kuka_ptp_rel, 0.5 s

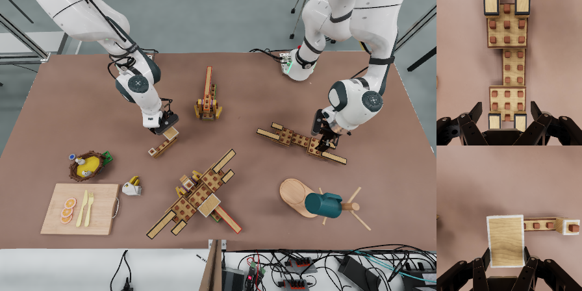R joints -14 15 44 -138 -22 147 4, 419 -266 88, 1 -2 -100, 71 -71 2, 64. L joints -45 14 42 -138 -16 148 121, 500 521 92, 1 1 -100, -93 37 -1, 89. Camera 827 28 939, -34 -2 -94, 0 100 -2

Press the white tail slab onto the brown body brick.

R: PTP_REL {A1 2.07, A2 1.92, A3 -1.49, A4 0.97, A5 -2.10, A6 0.44, A7 2.20}
R: GRIP(23.2)
L: GRIP(89.6)
